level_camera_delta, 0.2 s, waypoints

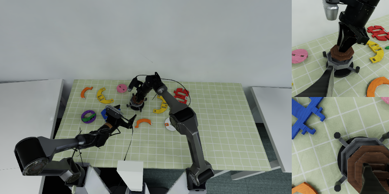R -30 853 569, -36 92 15, 38 -1 93, 21. L -87 774 418, 51 33 79, 84 1 -54, 100. Camera 944, 2 83 55, 100 -2 0

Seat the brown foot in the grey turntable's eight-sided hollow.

R491498499501498503479 L500500500500500500500
